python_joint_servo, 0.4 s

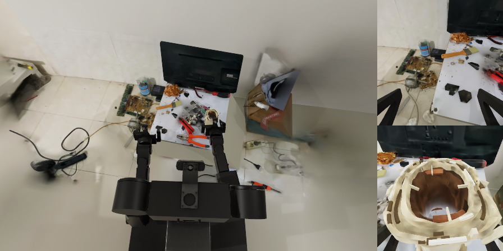R joints -13 0 12 -79 -3 -5 21, 555 -125 53, 94 11 -32, 11 -99 -1, 99. L joints -2 -6 2 113 5 1 -42, 444 243 140, 93 3 -36, 3 -100 -1, 99. Camera -149 3 1249, 49 1 -87, 3 -100 1
right.servo_j([-0.232, 0.004, 0.204, -1.379, -0.056, -0.088, 0.362])
right.gripper.move(0.099)
left.servo_j([-0.032, -0.104, 0.040, 1.964, 0.091, 0.022, -0.732])
left.gripper.move(0.099)

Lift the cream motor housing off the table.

right.servo_j([-0.258, 0.011, 0.225, -1.351, -0.061, -0.101, 0.355])
right.gripper.move(0.097)
